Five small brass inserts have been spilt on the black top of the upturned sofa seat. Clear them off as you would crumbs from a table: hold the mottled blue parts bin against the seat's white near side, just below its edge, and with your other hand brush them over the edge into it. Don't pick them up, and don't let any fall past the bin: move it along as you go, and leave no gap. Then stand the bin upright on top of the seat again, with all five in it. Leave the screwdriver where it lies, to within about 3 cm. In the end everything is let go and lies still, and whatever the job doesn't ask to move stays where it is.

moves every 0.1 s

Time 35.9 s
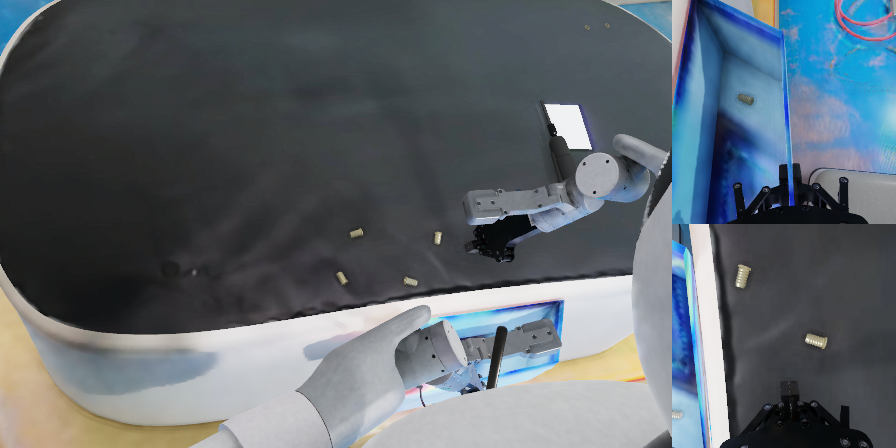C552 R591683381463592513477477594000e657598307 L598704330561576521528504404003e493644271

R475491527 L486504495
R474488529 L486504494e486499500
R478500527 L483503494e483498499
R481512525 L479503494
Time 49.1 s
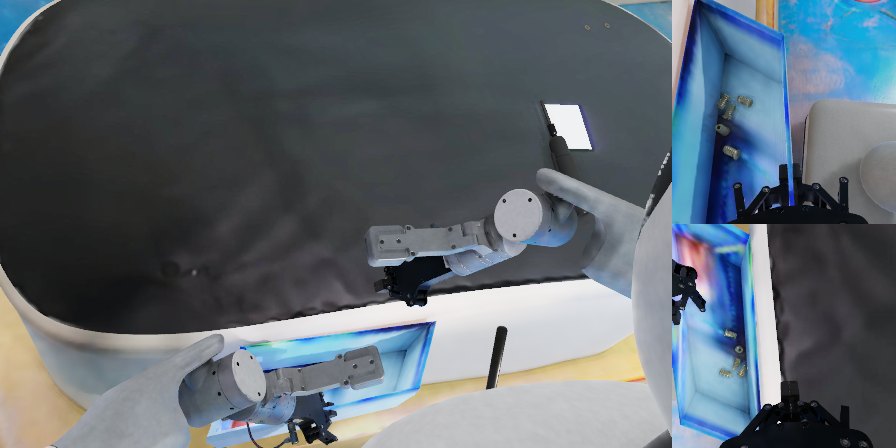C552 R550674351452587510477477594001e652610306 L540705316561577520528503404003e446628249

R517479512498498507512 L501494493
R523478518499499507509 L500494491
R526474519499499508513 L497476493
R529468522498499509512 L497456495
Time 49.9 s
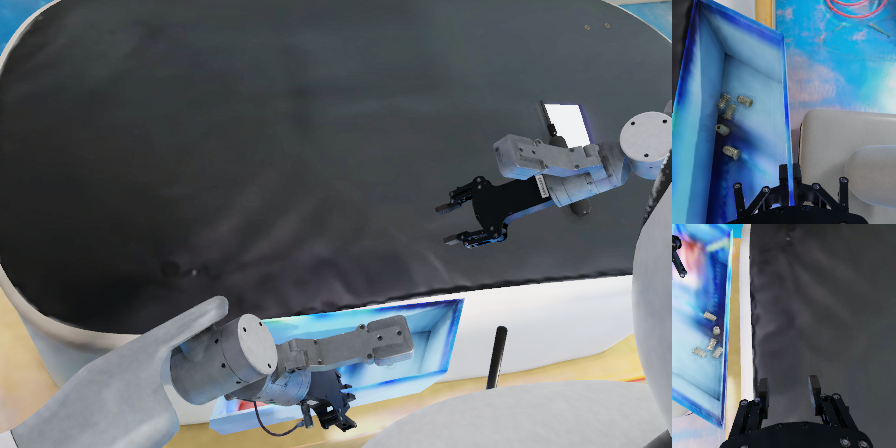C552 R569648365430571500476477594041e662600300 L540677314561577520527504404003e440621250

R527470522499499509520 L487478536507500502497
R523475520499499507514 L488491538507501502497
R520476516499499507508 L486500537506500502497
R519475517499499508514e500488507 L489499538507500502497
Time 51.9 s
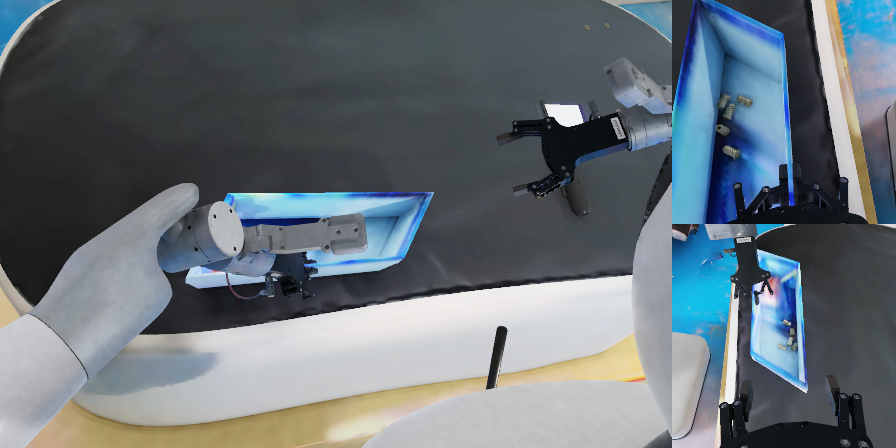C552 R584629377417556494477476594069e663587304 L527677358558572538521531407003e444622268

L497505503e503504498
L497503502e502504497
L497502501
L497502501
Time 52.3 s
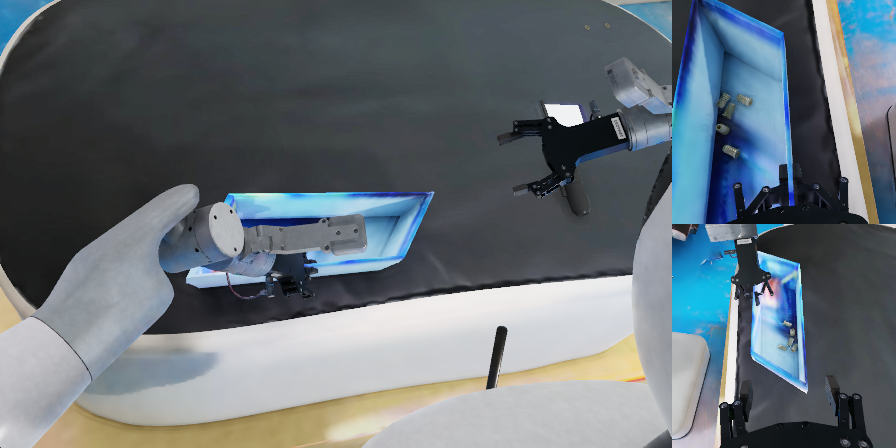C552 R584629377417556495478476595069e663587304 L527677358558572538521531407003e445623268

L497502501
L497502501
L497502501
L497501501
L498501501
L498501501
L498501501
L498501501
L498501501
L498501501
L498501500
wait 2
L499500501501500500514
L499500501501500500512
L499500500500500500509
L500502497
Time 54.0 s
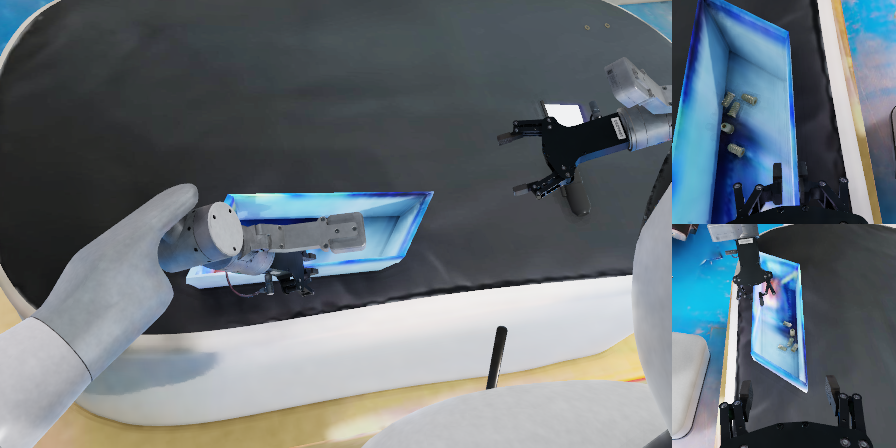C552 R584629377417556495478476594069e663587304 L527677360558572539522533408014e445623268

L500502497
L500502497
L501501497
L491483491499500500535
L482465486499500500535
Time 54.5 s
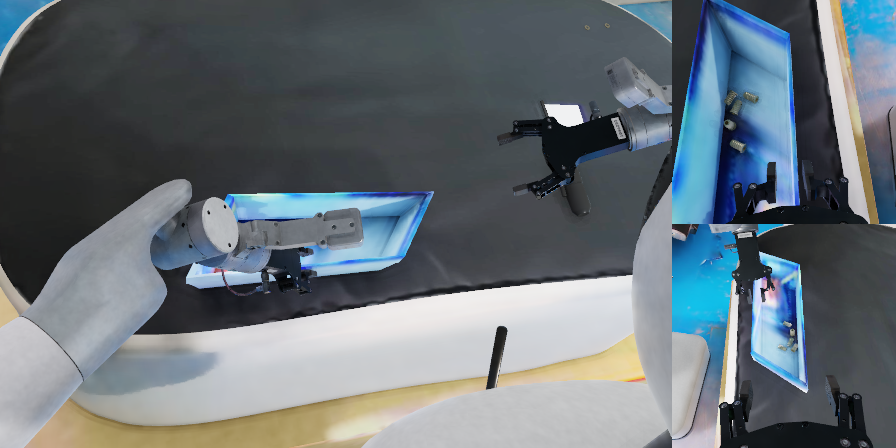C552 R584629377417556495478476594069e663587304 L524672358557572539523532408034e443621266

L477457486500501501524
L478457485500501501507
L487474491
L497492496
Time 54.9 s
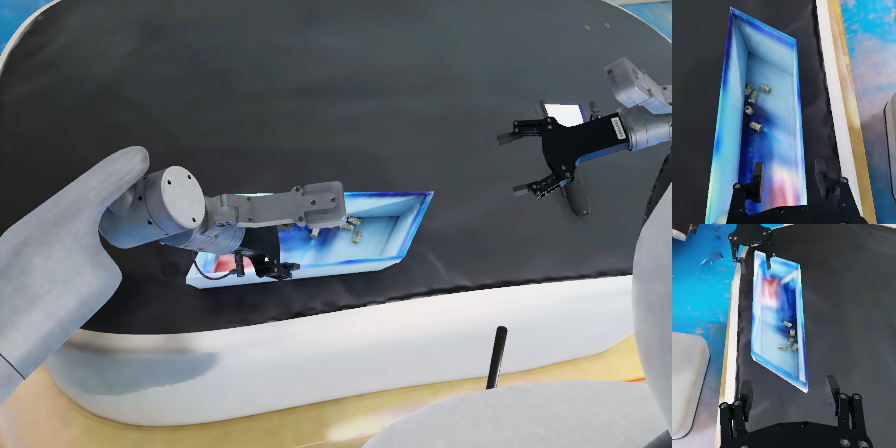C552 R584629377417556495478476594069e663587304 L516659354557572540523533408049e436614262

L502500496
L502500497
L503501497
L503501497
L502501496
L502501496
L502501497
L503501497
L502501496
L502501496
L502501497
L503501496
L503501496
L502501497
L502501497
L502501497
L502501497
L502501497
L502500497
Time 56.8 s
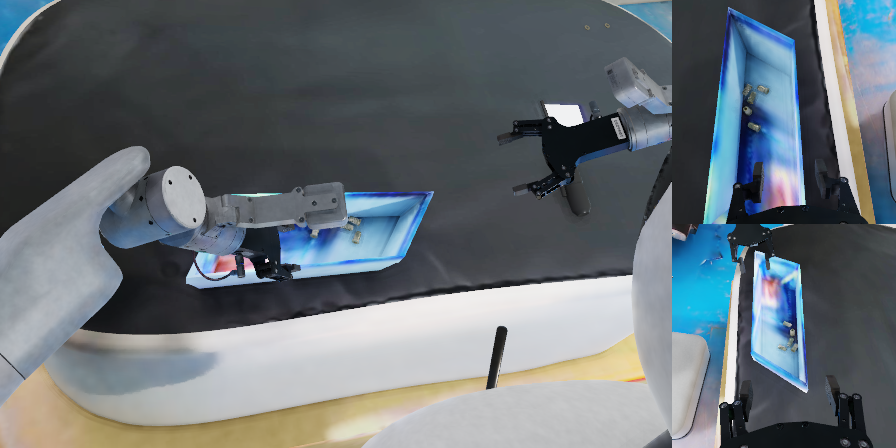C552 R584629377417556495478476594069e663587304 L517659354557572539522532408049e436614262

L501500498
hold
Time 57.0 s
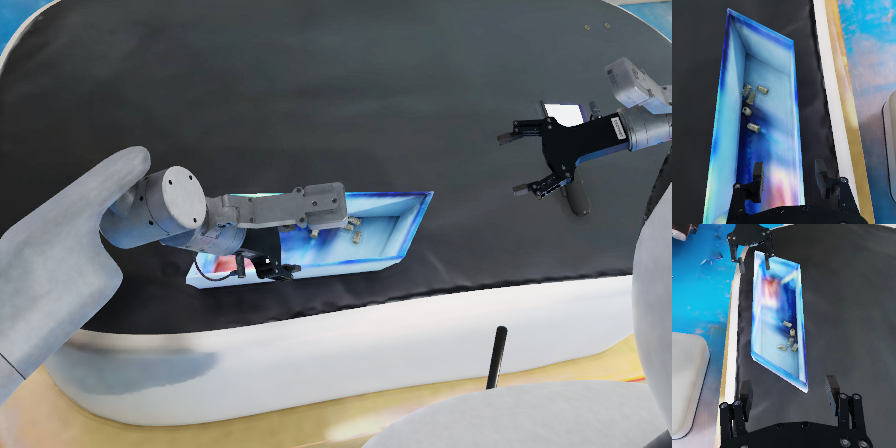C552 R584629377417556495478476594069e663587304 L517659354557572539522532408049e436614262

done
